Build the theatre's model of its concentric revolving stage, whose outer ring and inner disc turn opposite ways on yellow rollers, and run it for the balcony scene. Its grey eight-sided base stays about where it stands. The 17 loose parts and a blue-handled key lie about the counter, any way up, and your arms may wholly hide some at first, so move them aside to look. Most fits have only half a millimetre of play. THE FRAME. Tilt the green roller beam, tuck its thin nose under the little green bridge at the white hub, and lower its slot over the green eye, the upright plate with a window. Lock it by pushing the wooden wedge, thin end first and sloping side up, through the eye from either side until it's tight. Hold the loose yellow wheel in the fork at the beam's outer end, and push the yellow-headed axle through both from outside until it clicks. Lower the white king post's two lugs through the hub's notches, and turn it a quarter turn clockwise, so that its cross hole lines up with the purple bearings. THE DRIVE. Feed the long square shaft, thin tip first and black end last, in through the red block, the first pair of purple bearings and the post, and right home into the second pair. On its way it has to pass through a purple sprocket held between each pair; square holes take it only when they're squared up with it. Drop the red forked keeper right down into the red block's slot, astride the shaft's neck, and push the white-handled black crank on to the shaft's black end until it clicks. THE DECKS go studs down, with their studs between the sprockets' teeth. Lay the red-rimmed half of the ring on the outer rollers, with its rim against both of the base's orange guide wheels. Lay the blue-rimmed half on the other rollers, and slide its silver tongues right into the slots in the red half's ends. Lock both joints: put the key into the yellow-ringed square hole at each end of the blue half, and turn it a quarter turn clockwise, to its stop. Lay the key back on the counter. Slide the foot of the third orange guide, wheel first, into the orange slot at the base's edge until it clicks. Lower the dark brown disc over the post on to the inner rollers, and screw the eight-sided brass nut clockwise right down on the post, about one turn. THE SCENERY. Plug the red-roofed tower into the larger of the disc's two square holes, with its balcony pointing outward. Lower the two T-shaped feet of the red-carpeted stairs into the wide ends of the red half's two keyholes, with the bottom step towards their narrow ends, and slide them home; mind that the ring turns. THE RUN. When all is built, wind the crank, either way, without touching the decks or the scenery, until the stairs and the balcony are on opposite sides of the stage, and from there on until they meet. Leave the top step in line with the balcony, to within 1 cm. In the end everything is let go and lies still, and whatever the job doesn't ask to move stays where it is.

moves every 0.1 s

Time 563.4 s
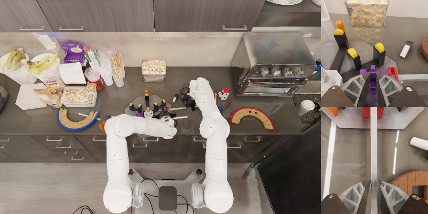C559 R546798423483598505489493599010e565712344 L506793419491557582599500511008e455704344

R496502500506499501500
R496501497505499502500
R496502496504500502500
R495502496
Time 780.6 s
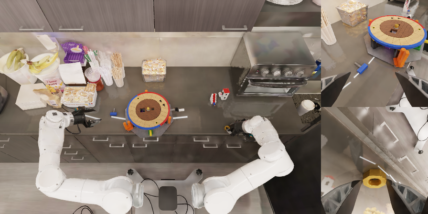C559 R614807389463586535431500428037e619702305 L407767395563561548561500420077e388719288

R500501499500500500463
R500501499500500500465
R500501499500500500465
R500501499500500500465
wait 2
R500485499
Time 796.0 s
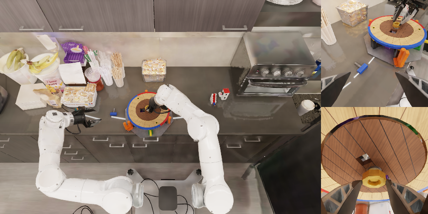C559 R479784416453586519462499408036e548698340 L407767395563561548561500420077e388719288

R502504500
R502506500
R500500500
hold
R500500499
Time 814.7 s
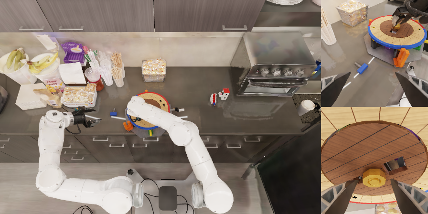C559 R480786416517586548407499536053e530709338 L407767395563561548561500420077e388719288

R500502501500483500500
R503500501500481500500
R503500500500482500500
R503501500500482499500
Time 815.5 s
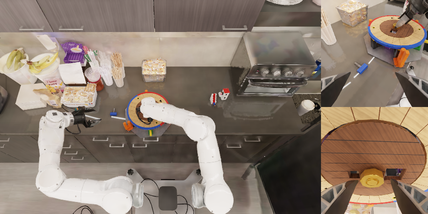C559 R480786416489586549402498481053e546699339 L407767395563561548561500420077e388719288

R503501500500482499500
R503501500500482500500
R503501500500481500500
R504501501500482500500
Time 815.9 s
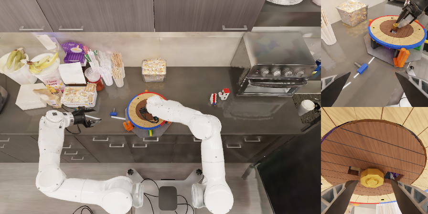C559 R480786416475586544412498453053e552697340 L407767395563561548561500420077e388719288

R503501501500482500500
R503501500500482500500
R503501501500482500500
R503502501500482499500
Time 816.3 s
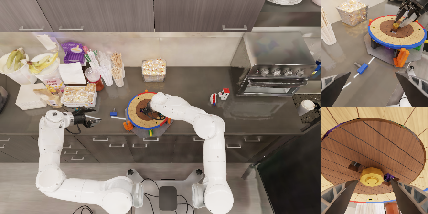C559 R479785415463586536428499430053e555698340 L407767395563561548561500420077e388719288

R503502502500482499500
R503502501500482500500
R504502501500482500500
R503502502500482500500
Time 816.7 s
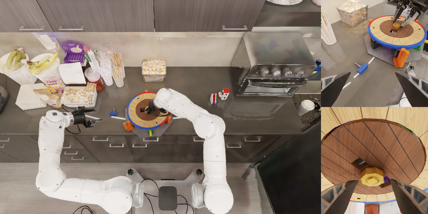C559 R480785415454586524451498413053e555700341 L407767395563561548561500420077e388719288

R502502502500482499500
R501503501500490499500
R501503502
R500502499
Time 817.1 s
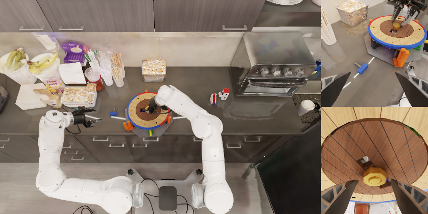C559 R480785416452586519462499408053e554702342 L407767395563561548561500420077e388719288

R501502499
R501502499
R501502499
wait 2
R500501500500500500460
R500501500500500500460
R500500500500500500462
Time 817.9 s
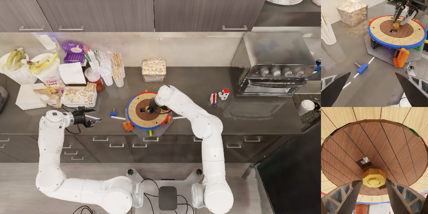C559 R480785416452586519462499408036e554702342 L407767395563561548561500420077e388719288

R500500500500500500465
R500500500500500500465
R500500500500500500465
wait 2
R500500500500508500490
R500501500500517500490
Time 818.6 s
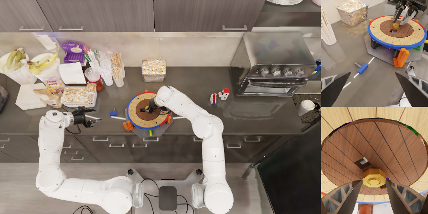C559 R480785416454586523454499411036e554701341 L407767395563561548561500420077e388719288

R501501499500519500490
R501500499500518500490
R501500499500518499490
R500500499500518499490
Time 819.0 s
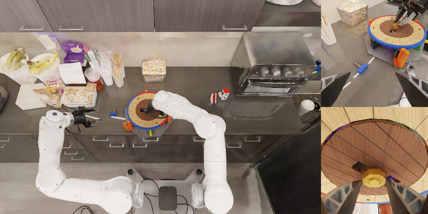C559 R480785416463586535430499428036e556699341 L407767395563561548561500420077e388719288

R500500499500518500490
R500500499500518500490
R500500499500518499490
R499501499500519499490
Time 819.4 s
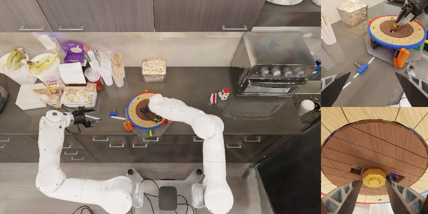C559 R481785416474586544413498451036e553698340 L407767395563561548561500420077e388719288

R499501499500519500490
R500500500500518500490
R500500500500518500490
R500500500500500500490
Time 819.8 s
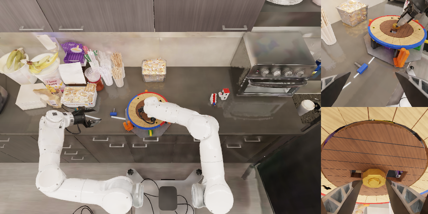C559 R480786416484586548404499471036e549699340 L407767395563561548561500420077e388719288

R500500500500500500490
R502499500500506501490
hold
hold
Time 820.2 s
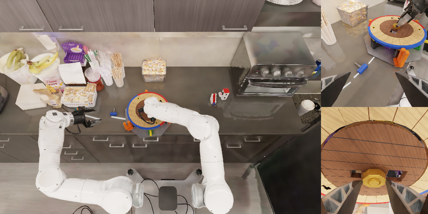C559 R481786416485586549404498473036e549698340 L407767395563561548561500420077e388719288

hold
R501499500500500500515
R501499500500500500515
R500499500500500500512
hold
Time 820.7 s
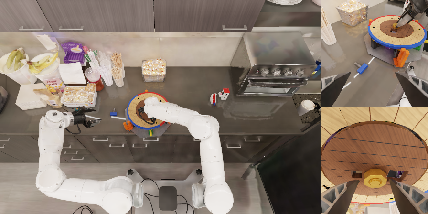C559 R481785416485586549404498474049e550698340 L407767395563561548561500420077e388719288

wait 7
R501486495
R503472490
R509470492
R514476494
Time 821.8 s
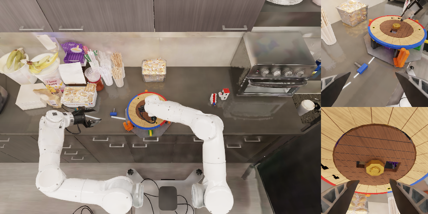C559 R483776413485586549404498473049e553692337 L407767395563561548561500420077e388719288

R525490500502501500500
R533500506503502500500
R537507507502503499500
R536507507503502500500
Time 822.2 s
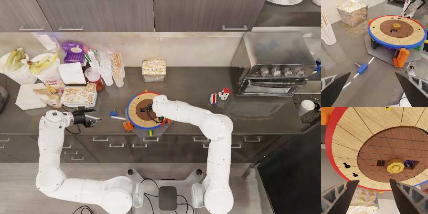C559 R495775415486584553403499475049e562689336 L407767395563561548561500420077e388719288

R536508507503502500500
R536508507502502500500
R535507507502502500500
R537508507503502500500
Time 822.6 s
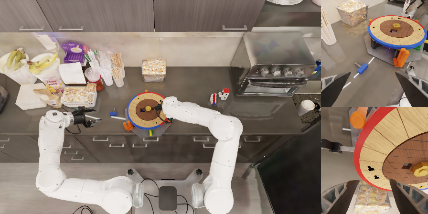C559 R508778417487581556403500477049e571689334 L407767395563561548561500420077e388719288

R536508507503502500500
R536508506502502500500e518498494
R536508507502502500500e517498494
R536508507502502500500
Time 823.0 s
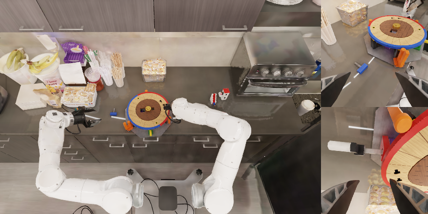C559 R522780420487579560402500479049e579689332 L407767395563561548561500420077e388719288

R536508506502502500500
R537507507502502500500
R535508507502502500500
R536508507503502500500
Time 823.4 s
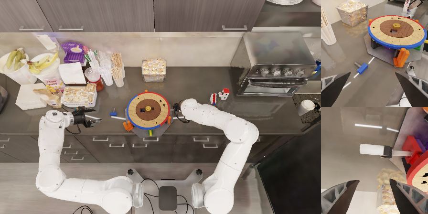C559 R536783424489577563402501481049e586690330 L407767395563561548561500420077e388719288

R536509506502502501500
R536509505501502501500
R536508506502502500500
R537509507503503500500
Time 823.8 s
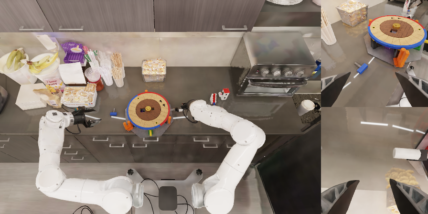C559 R550785426489574566401501483049e593692327 L407767395563561548561500420077e388719288

R536509507502503500500
R536510506502502500500
R537509507502502500500
R536510505502502500500
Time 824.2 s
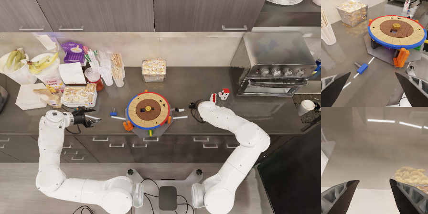C559 R563788429490572569401501485049e598695325 L407767395563561548561500420077e388719288

R536508506503502500500
R537510506502502501500
R537510506502502501500
R537509506502503500500e506506498
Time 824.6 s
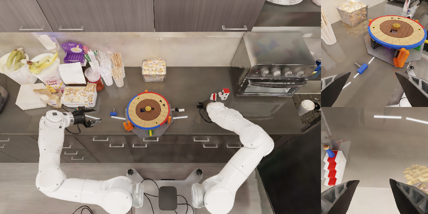C559 R577791432491569572401500487049e603699324 L407767395563561548561500420077e388719288

R537509506502503500500e505506499
R534509506502502500500
R523507502
R518506501501501500500
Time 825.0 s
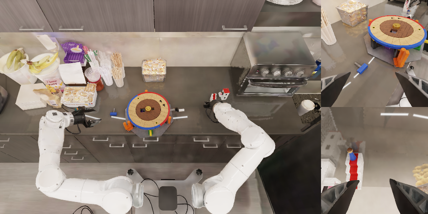C559 R588793434492567574401500489049e604701323 L407767395563561548561500420077e388719288

R517505503502501500500
R519507502
R515505501
R513504501501501500500
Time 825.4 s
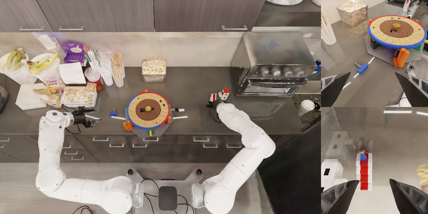C559 R594794436493565575400500490049e606703323 L407767395563561548561500420077e388719288

R510504500
R509505499
R509504500
R509504500
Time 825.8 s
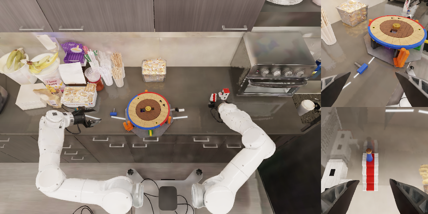C559 R596794436493565576400500491049e606704323 L407767395563561548561500420077e388719288

R509505500500500500500
R506504499
R504503498
R502502499
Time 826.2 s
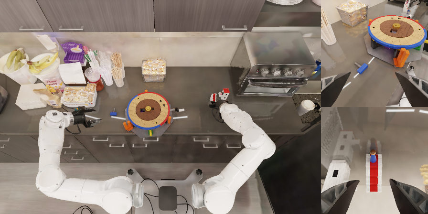C559 R598795437493565576400500491049e607705323 L407767395563561548561500420077e388719288

R502502499
R502502499
R501502499
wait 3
R499508508501501500500
R498514514
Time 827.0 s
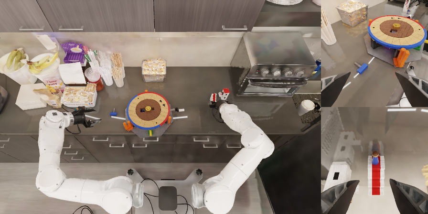C559 R599797438494564576400500492049e606706325 L407767395563561548561500420077e388719288

R496513513
R497509513
R497508512
R496506509
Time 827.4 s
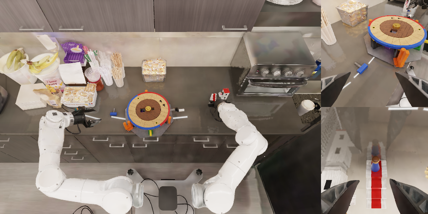C559 R598802443494564577400500492049e602711329 L407767395563561548561500420077e388719288

R497504508
R497503506
R497503505
R497504506
